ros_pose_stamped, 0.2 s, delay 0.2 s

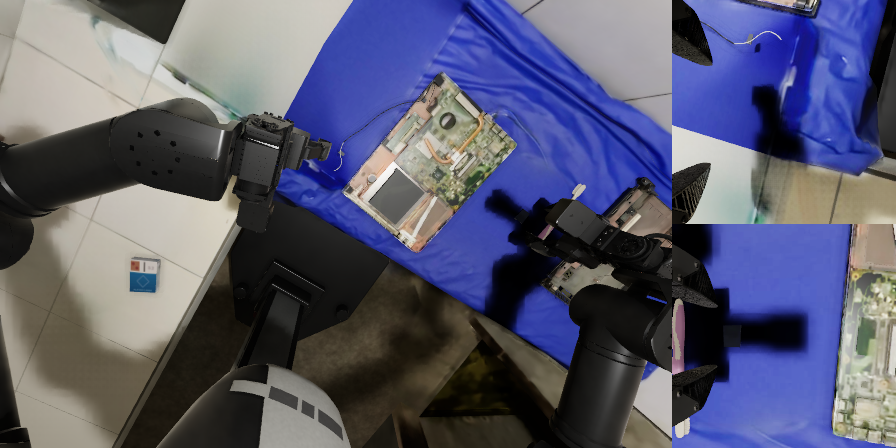R 538 -319 60, 0 0 -100, 100 -1 0, 59. L 414 232 87, 17 4 -98, -22 98 0, 92. Camera 433 153 709, -21 -14 -97, 54 -84 0
right_pose: {position: {x: 0.5385, y: -0.3192, z: 0.0601}, orientation: {x: 0.709, y: 0.705, z: 0.000, w: 0.001}}
right_gripper: {position: 0.0591}
left_pose: {position: {x: 0.4138, y: 0.2323, z: 0.0875}, orientation: {x: -0.110, y: 0.990, z: 0.011, w: 0.087}}
left_gripper: {position: 0.0924}

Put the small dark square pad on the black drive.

right_pose: {position: {x: 0.5389, y: -0.3199, z: 0.0528}, orientation: {x: 0.709, y: 0.705, z: -0.002, w: -0.001}}
right_gripper: {position: 0.0396}
left_pose: {position: {x: 0.4138, y: 0.2325, z: 0.0873}, orientation: {x: -0.111, y: 0.990, z: 0.011, w: 0.087}}
